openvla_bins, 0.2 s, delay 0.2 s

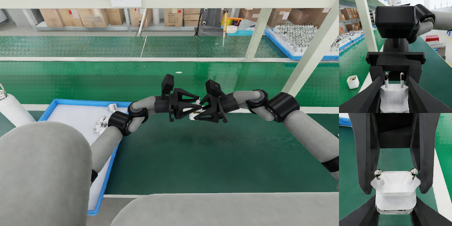R 95 1 581, -86 30 42, 0 -80 59, 35. L 89 -32 537, 100 -4 -4, 1 81 -59, 33. Base. Camera 539, -1 -69 -72

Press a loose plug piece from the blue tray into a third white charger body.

128 128 128 128 128 128 0 129 129 129 128 130 128 0 128 128 128
